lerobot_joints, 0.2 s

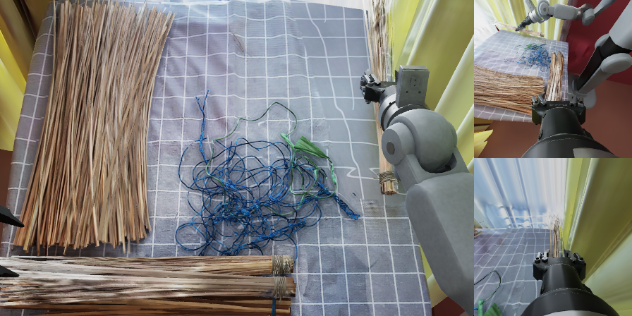R joints -36 76 3 69 36 -36 23, 749 -195 54, 81 -2 -58, -2 -100 1, 49. L joints 108 0 -56 -91 -36 6 79, 350 374 180, -4 -58 -81, -98 -13 14, 76. Camera 98 59 995, 44 1 -90, 3 -100 0
{"right_j1.pos": -36.2, "right_j2.pos": 76.3, "right_j3.pos": 2.6, "right_j4.pos": 68.6, "right_j5.pos": 36.3, "right_j6.pos": -35.7, "right_j7.pos": 23.0, "right_grip.pos": 48, "left_j1.pos": 107.8, "left_j2.pos": 0.2, "left_j3.pos": -56.2, "left_j4.pos": -91.1, "left_j5.pos": -36.4, "left_j6.pos": 6.2, "left_j7.pos": 79.4, "left_grip.pos": 74}

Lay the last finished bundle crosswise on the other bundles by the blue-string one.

{"right_j1.pos": -35.0, "right_j2.pos": 74.7, "right_j3.pos": -0.7, "right_j4.pos": 73.8, "right_j5.pos": 42.3, "right_j6.pos": -36.9, "right_j7.pos": 28.6, "right_grip.pos": 5, "left_j1.pos": 107.8, "left_j2.pos": 0.2, "left_j3.pos": -56.2, "left_j4.pos": -91.1, "left_j5.pos": -36.4, "left_j6.pos": 6.2, "left_j7.pos": 79.4, "left_grip.pos": 75}
